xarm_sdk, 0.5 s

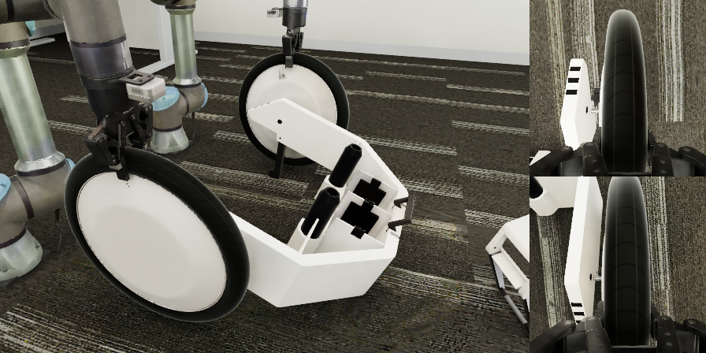R 465 -408 385, 0 9 -100, -4 -100 -9, 46. L 506 394 385, -1 -6 -100, 5 100 -6, 46. Camera 888 -900 707, -30 82 -49, 94 35 0
right.set_servo_cartesian([464.9, -408.4, 385.0, -174.8, 0.1, -2.1])
right.set_gripper_position(443)
left.set_servo_cartesian([506.0, 394.1, 384.5, -176.5, -0.2, 177.4])
left.set_gripper_position(443)

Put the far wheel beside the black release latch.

right.set_servo_cartesian([468.2, -403.3, 387.3, -174.8, 0.0, -2.1])
right.set_gripper_position(54)
left.set_servo_cartesian([503.4, 387.5, 384.6, -176.0, 0.0, 178.0])
left.set_gripper_position(50)
